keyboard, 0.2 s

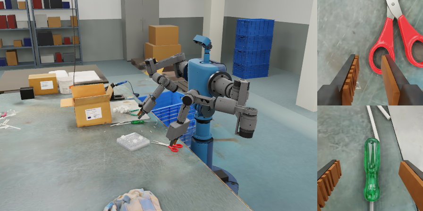R -131 752 1856, -61 79 -8, -14 0 99, 55. L 80 759 1462, -23 95 22, 66 -1 75, 21. Camera 811, 0 34 94, 100 0 0

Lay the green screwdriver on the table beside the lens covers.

R> a5 f10 x15 L> x1
